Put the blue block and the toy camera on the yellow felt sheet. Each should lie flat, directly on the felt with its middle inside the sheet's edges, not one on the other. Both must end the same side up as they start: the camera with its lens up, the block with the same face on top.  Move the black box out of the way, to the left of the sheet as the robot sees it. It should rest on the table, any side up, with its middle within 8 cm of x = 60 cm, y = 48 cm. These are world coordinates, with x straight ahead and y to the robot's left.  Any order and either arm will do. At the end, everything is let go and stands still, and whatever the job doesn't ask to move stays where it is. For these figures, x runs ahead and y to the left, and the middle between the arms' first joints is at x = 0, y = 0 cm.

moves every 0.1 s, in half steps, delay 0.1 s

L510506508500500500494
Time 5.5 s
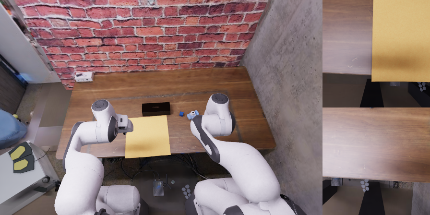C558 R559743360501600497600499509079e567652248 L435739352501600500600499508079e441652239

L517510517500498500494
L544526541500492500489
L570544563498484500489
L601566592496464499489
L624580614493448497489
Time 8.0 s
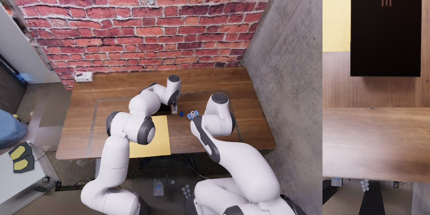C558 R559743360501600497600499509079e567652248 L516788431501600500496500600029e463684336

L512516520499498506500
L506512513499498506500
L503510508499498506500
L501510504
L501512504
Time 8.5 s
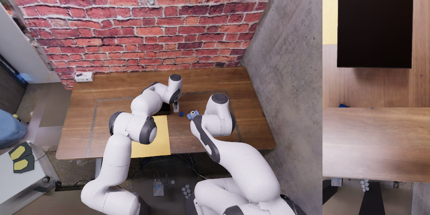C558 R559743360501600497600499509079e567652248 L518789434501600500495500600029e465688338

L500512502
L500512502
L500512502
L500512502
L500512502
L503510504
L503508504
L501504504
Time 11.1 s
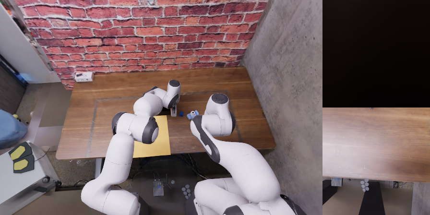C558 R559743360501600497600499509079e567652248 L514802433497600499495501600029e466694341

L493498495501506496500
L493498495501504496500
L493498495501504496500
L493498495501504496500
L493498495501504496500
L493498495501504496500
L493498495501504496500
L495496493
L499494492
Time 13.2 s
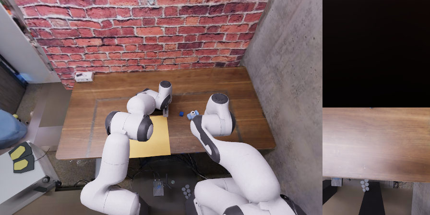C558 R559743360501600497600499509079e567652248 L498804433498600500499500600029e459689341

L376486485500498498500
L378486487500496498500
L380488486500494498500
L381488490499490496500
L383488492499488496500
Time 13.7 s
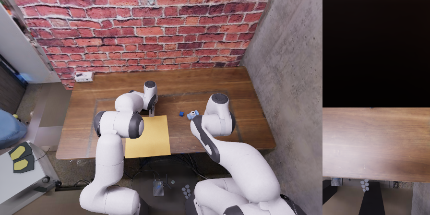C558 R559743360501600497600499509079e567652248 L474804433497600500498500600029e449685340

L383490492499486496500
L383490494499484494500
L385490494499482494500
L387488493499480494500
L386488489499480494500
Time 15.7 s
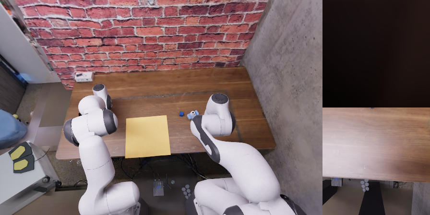C558 R559743360501600497600499509079e567652248 L397803427497600499471500596029e422681336

L563406511501496494540
L562378507499494494540
L549374500499494494535
L537380493499492494514
L529412489499492494505
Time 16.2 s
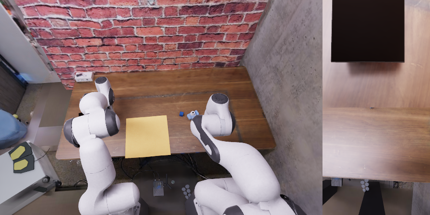C558 R559743360501600497600499509079e567652248 L404787431497600501473499596074e426674332

L522440488497492494500
L520470488497492494500
L519488491497492494500
L519496493497492494500
L517496493497492494500
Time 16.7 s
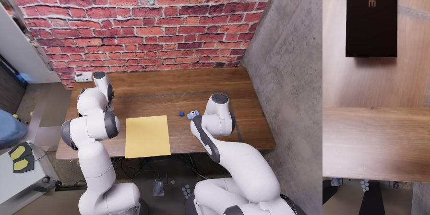C558 R559743360501600497600499509079e567652248 L405778431496600501472498596076e428669328

L517494495499492494500
L515494495499494494500
L515492495499494494500
L515492495499494494500
L515492495499494494500
L515492495499494494500
L515492495499494494500
L513492496499494496500
L509492494
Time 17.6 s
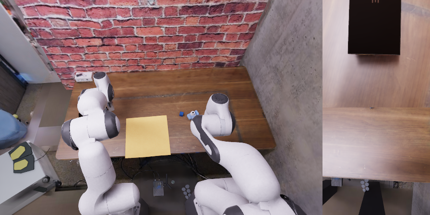C558 R559743360501600497600499509079e567652248 L407778430498600500471499596076e428669328

L505494495
L501496496
hold
hold
hold
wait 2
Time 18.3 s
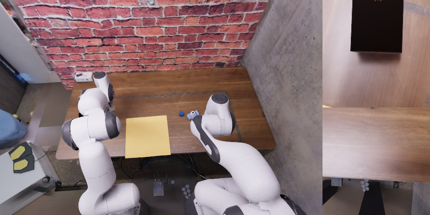C558 R559743360501600497600499509079e567652248 L407777430499600500470499595076e429669327

R496508511
R493516519
R482542548500484500500
R472566574498472500500
R458596607496446501500
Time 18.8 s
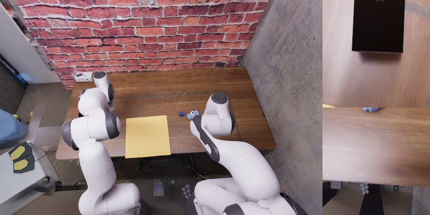C558 R558744363501600500599499512079e567651253 L407777430499600500469500595076e429669327

R450618631494428501500
R447630647492416501500
R448638655492412499500
R451638659494410499500
R451636659494410499500
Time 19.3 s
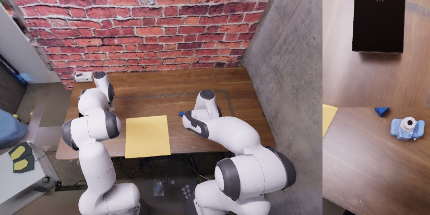C558 R549762383500600501583499556079e564646284 L407777430499600500469500595076e429669327

R451628651496414501500
R452620642496420501500
R453606626498432502500
R455594613498442502500
R463576592498460502500
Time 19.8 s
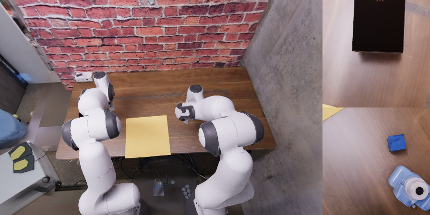C558 R542783407501600500544499590079e557656318 L407777430499600500469500595076e429669327

R471562578498472502500
R482546558498484502500
R488534545500490502500
R495522527
R497514517
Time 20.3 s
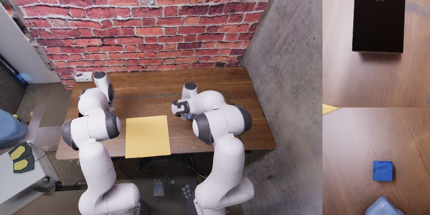C558 R537792418501600500531500595079e554664331 L407777430499600500469500595076e429669327

R500508510
R499508508
R499508506
R499508506
R501508506
R501508506
R501508506
R501508506
R501508506
R499508506
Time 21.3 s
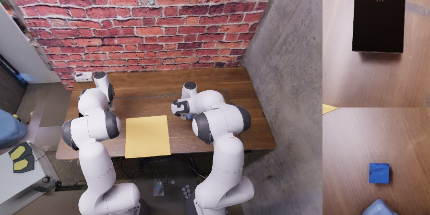C558 R537792419500600500530500595079e554665332 L407777430499600500469500595076e429669327

R499508506
R499508504
R498506502
R498504502
hold
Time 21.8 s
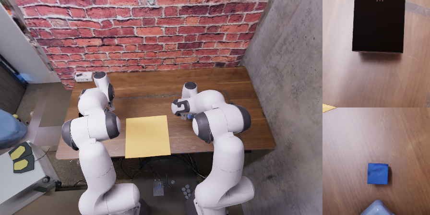C558 R537793420500600500530500596079e555666333 L407777430499600500469500595076e429669327

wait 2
R494512503
R490522504
R479548508500504500500
R470570511500506500500
R466578514500508500500
R464578516500510500500
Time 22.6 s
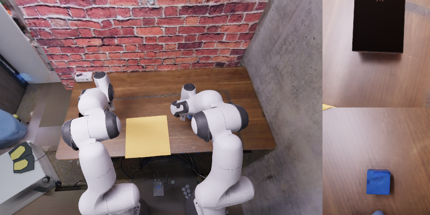C558 R535799420499600500529500596079e554669336 L407777430499600500469500595076e429669327

R470560513500508498500
R476540512500508498500
R483518509502506498500
R489504508502506498500
R492496503
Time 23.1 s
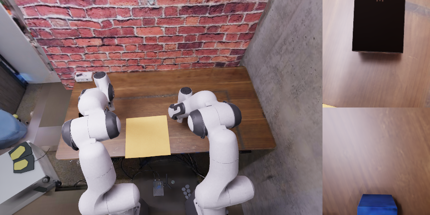C558 R531809422499600499531501595079e552676342 L407777430499600500469500595076e429669327

R492494501
R494496499
R494496499
R493496497
R493496497
R493496497
R493498497
R493498497
R496498499
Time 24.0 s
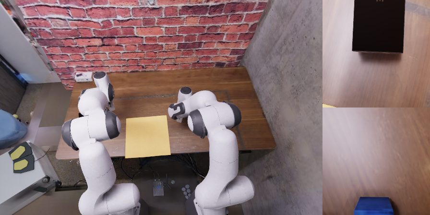C558 R531809422499600500532501595079e551677342 L407777430499600500469500595076e429669327

hold
hold
hold
hold
hold
hold
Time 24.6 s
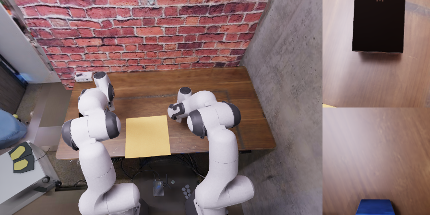C558 R530809422499600500533501594079e551677342 L407777430499600500469500595076e429669327

hold
hold
hold
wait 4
R500498498500500500494
R500498498500500500494
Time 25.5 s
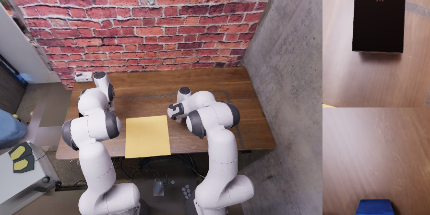C558 R530809423500600500534500594077e550677342 L407777430499600500469500595076e429669327

R500498498500500500489
R500498498500500500489
R500498498500500500489
R500498498500500500489
R500498498500500500489
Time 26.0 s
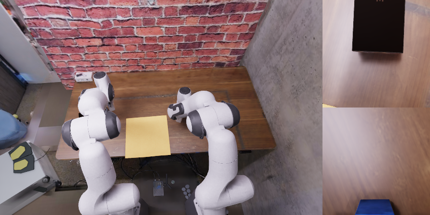C558 R530809423500600500534500594052e550677342 L407777430499600500469500595076e429669327

R500498498500500500489
R500498498500500500489
R500498498500500500489
R500498498500500500489
R500498498500500500489
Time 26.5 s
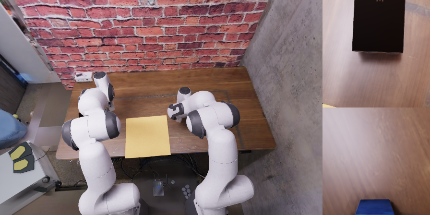C558 R530809423500600500534500594026e550677342 L407777430499600500469500595076e429669327

R500498498500500500494
R500498498500500500494
R500484498500500500494
R500472498500500500504
R494446489
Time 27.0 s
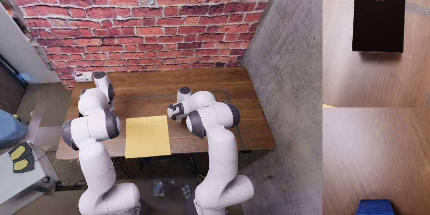C558 R530808423500600500534500594025e550676341 L407777430499600500469500595076e429669327

R488424480
R469420453
R455424427
R432448390
R418470366
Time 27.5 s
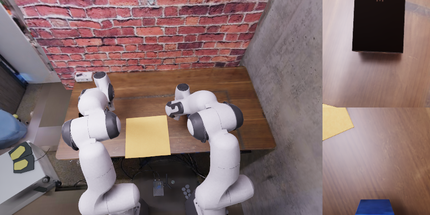C558 R525797419499600501534499594025e549669335 L407777430499600500469500595076e429669327

R405486350
R400496347
R400498347
R402498349
R410502359
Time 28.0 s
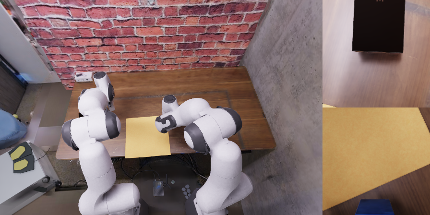C558 R504795393500600499534501594025e544661323 L407777430499600500469500595076e429669327

R418506370
R435524394
R449542416
R471558448
R485572472
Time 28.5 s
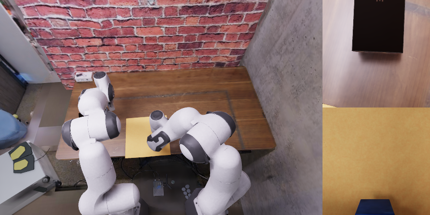C558 R488797371500600499534500594025e538659316 L407777430499600500469500595076e429669327

R497570492
R501564504
R501546508
R498528511
R494518513
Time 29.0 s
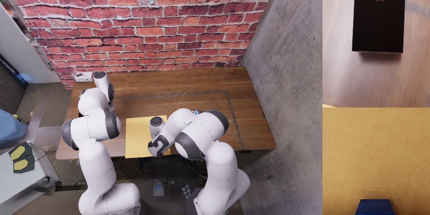C558 R488806367500600499534501594025e534663319 L407777430499600500469500595076e429669327

R492512514
R492512514
R492512512
R492512512
R492512512
R492512512
R494512513
R494514511
R495514509
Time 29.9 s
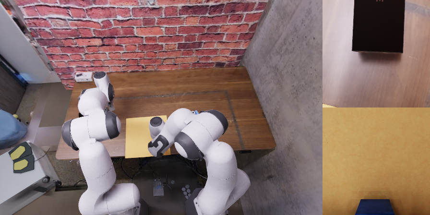C558 R488806368500600500534500594025e534663320 L407777430499600500469500595076e429669327

R497512505
R497510505
R497508505
R497506505
R499506504
R499506504
R499508504
R499508504
R499508504
R499508504
R499508504
R498506502
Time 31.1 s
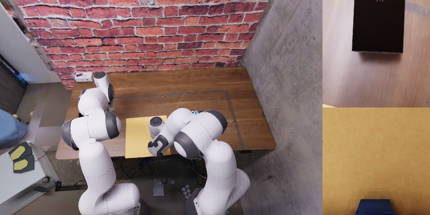C558 R488807368500600500534500594025e533664321 L407777430499600500469500595076e429669327

R498504502
hold
hold
hold
hold
R500500500500500500517
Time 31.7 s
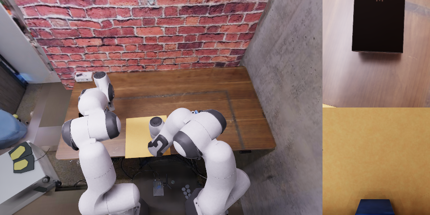C558 R487808369500600500534500594025e533664321 L407777430499600500469500595076e429669327

R500500500500500500517
R500500500500500500513
hold
hold
hold
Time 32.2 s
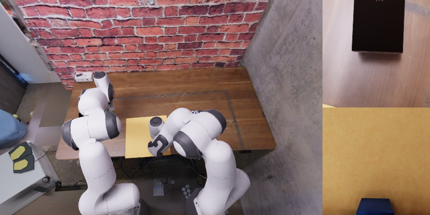C558 R487808369500600500534500594042e533664321 L407777430499600500469500595076e429669327

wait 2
R500486500
R500474500
R502438500500500500536
R504402499498498500536
R522382508498494500523
R538374518498492500500
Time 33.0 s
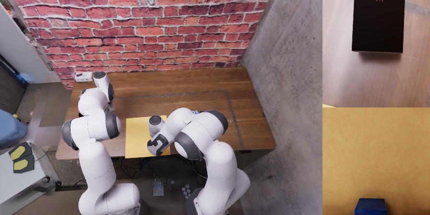C558 R486803370500600501533499594077e535662319 L407777430499600500469500595076e429669327

R574402540498480502500
R601436553498470502500
R630472571498460502500
R644496582498452502500
R652506591498448502500
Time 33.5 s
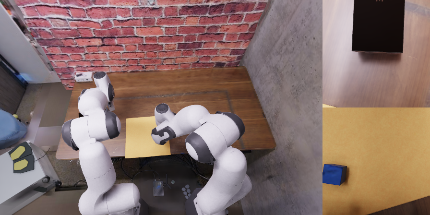C558 R500789383500600504518496598078e545656315 L407777430499600500469500595076e429669327

R647510600501444504500
R641514607501444504500
R633516613501444504500
R621518611501446506500
R612520608501448506500
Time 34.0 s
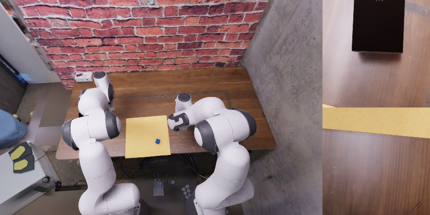C558 R530790403500600505483495598078e555658322 L407777430499600500469500595076e429669327

R594518595501456506500
R580516584501464506500
R560512567499474504500
R546508555497482505500
R529504538497488505500
